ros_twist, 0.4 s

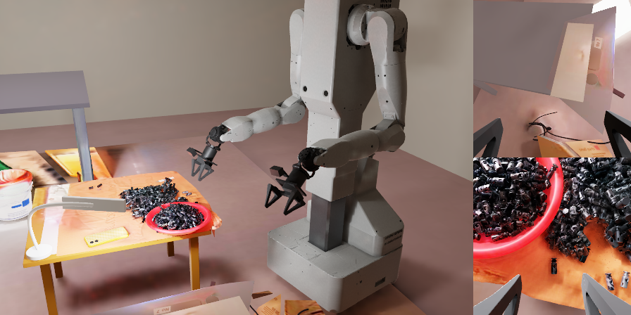R 545 -298 142, 56 -3 -83, 0 -100 4, 52. L 589 293 237, 77 9 -63, 1 -99 -13, 89. Base. Camera 1452 1258 885, -55 -76 -34, -81 59 0

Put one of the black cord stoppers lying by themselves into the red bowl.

right_twist: {linear: {x: -0.053, y: -0.013, z: -0.111}, angular: {x: 0.09, y: 0.32, z: -0.04}}
right_gripper: {position: 0.037}
left_twist: {linear: {x: 0.000, y: 0.000, z: 0.000}, angular: {x: 0.00, y: 0.00, z: 0.00}}
left_gripper: {position: 0.089}
cmd_vel: {linear: {x: 0.000, y: 0.000}, angular: {z: 0.000}}
